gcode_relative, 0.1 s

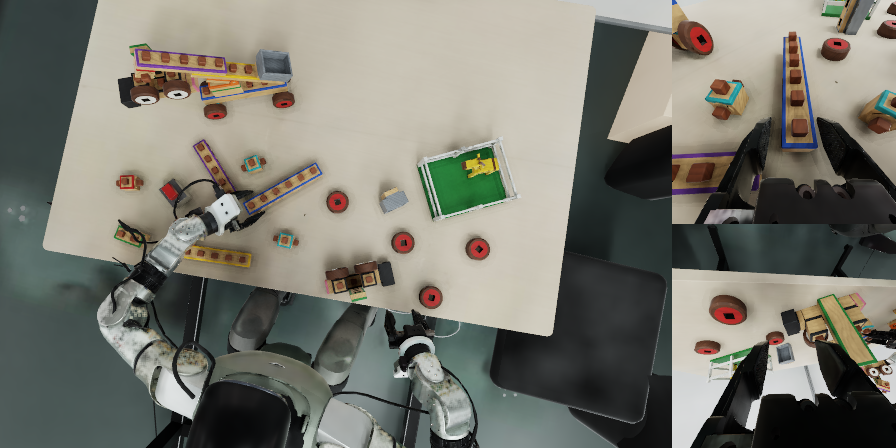R 182 -215 100, 49 26 -83, -22 96 17, 51. L 330 153 27, 61 -61 -51, -71 -70 0, 51. Camera 268 -50 935, 7 1 -100, 25 -97 0

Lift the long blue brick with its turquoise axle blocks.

T1 G91 G1 X0.0 Y0.0 Z0.0 A0.0 B0.0 C0.0 S51.9
T2 G91 G1 X0.1 Y-0.1 Z-0.4 A0.0 B0.0 C0.0 S51.1
